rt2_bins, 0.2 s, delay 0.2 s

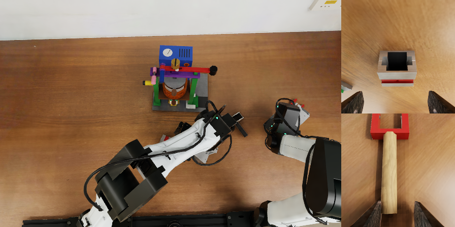R 326 -405 18, 45 -55 -70, -76 -65 2, 31. L 254 9 68, 21 45 -87, -91 42 -1, 65. Camera 70 30 787, 37 -2 -93, -3 -100 1

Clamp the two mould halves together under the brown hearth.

0 129 128 128 128 128 128 178 128 128 128 128 128 128 88
